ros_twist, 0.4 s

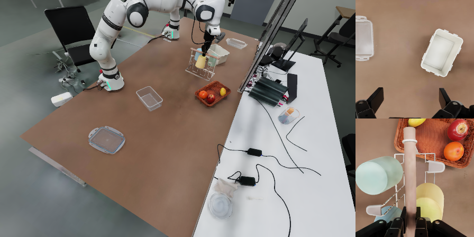R 596 -112 285, -2 0 -100, -10 -99 0, 16. L 581 511 460, 4 1 -100, -8 -100 -1, 88. Camera 852 -1168 868, -22 55 -81, 89 45 7

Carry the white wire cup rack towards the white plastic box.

right_twist: {linear: {x: -0.206, y: 0.237, z: -0.035}, angular: {x: 0.00, y: -0.01, z: -0.02}}
right_gripper: {position: 0.000}
left_twist: {linear: {x: 0.000, y: 0.000, z: 0.000}, angular: {x: 0.00, y: 0.00, z: 0.00}}
left_gripper: {position: 0.088}
